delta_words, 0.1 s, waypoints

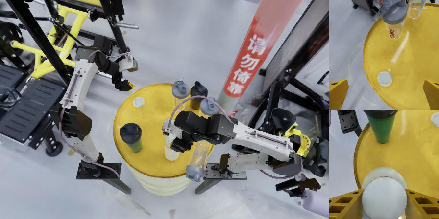R 39 740 278, -53 83 16, 29 0 96, 44. L -153 693 563, 64 74 18, 13 13 -98, 93. Camera 986, 0 87 49, 100 0 0

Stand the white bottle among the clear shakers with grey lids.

R right 8 away 22 tipaway 0 close 5 L right 0 tipnear 1 tipright 1 open 1
